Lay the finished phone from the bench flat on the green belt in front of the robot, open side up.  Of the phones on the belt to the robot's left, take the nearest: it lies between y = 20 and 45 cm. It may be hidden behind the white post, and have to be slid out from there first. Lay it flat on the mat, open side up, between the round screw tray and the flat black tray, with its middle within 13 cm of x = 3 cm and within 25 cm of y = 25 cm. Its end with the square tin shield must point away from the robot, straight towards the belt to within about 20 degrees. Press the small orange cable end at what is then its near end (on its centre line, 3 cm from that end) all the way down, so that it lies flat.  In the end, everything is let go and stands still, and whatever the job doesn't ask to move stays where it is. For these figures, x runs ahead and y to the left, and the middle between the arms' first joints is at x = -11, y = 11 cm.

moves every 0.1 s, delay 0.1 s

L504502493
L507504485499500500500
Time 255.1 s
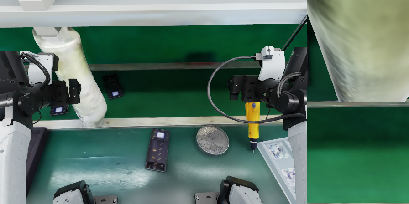C552 R570595343497556583600500504098 L432598340497559581600500504098

L521514470496500500500
L533523458492501500500
L545539459487502499500
L546549466483499499500
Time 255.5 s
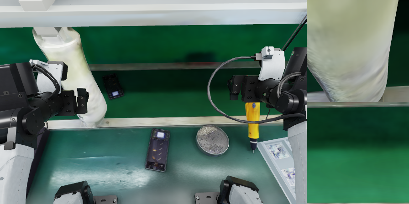C552 R570595343497556583600500504098 L444601330502560580600502496098

L544557476481497500500
L540561484480493502500
L536558488482490503500
L537555491484490504500
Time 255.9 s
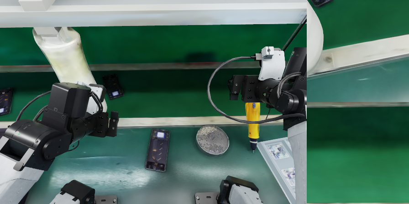C552 R570595343497556583600500504098 L465619323510575565599500485098

L539553491485491503500
L542551493487492502500
L546548494488493501500
L550548495488495500500
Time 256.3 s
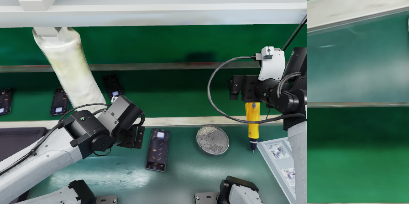C552 R570595343497556583600500504098 L480638320504588548599504484098

L551546495489496499500
L553546494488498499500
L549537494490499498500
L546528496491499496500
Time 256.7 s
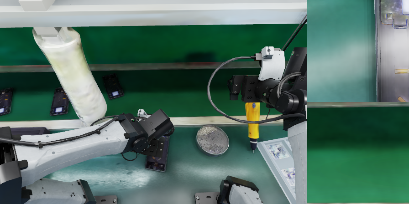C552 R570595343497556583600500504098 L495655317500594535598507483098

L534514498495498495500
L524508499496498496500
L512502498497499498500
L507500499
